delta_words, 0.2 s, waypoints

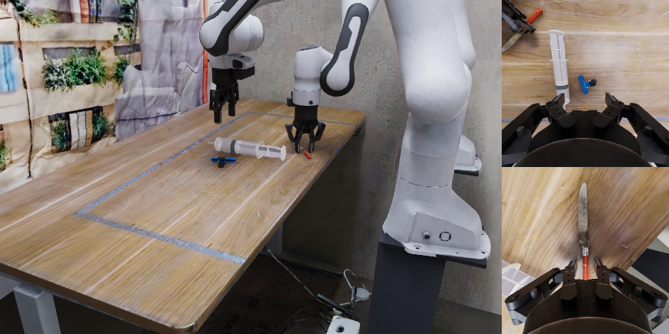R 180 504 1371, 0 100 0, 98 0 17, 35. L -79 372 1282, -1 100 0, -41 -1 -91, 85. Camera 522, 0 39 92, 100 0 0

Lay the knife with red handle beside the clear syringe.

R right 1 up 1 tipaway 0 close 35 L left 3 up 20 near 32 tipaway 0
